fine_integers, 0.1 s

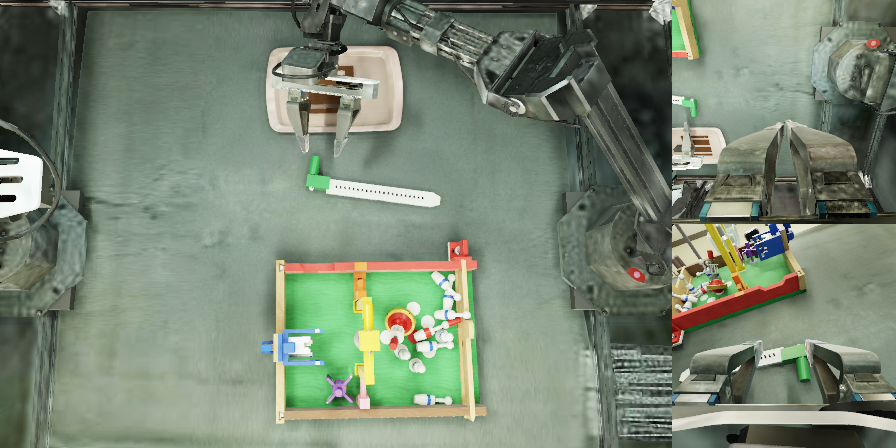R 145 4 85, -87 9 -48, 22 95 -22, 42. L 0 294 338, 0 0 -100, -1 100 0, 0. Camera -116 -4 858, 18 -2 -98, 0 -100 2
14514,446,8508,-3672,-20398,981,4219,-1,29387,33782,85,-31413,15,0

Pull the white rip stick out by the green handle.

11007,-687,13940,-6318,-21158,3346,4284,-9,29402,33795,73,-31412,30,0
